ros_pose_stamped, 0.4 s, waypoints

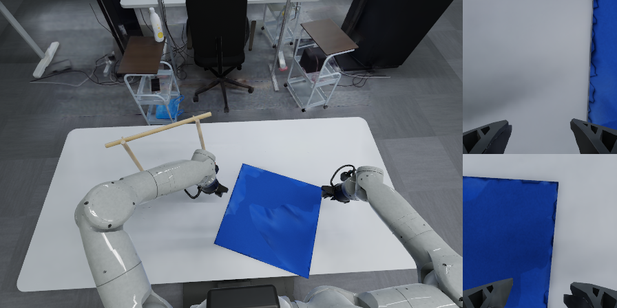R 371 -412 90, 15 11 -98, -32 -93 -16, 38. L 420 71 88, -5 -11 -99, -38 -92 12, 39. Camera 102 16 1033, 47 -3 -88, -6 -100 0
right_pose: {position: {x: 0.3710, y: -0.4120, z: 0.0898}, orientation: {x: -0.981, y: 0.170, z: -0.063, w: 0.070}}
right_gripper: {position: 0.0382}
left_pose: {position: {x: 0.4199, y: 0.0714, z: 0.0882}, orientation: {x: 0.979, y: -0.193, z: -0.012, w: 0.061}}
left_gripper: {position: 0.0389}

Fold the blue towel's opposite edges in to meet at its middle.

right_pose: {position: {x: 0.3763, y: -0.4134, z: 0.0342}, orientation: {x: -0.979, y: 0.195, z: -0.010, w: 0.059}}
right_gripper: {position: 0.0380}
left_pose: {position: {x: 0.4700, y: -0.0208, z: 0.0361}, orientation: {x: 0.979, y: -0.193, z: -0.011, w: 0.060}}
left_gripper: {position: 0.0380}
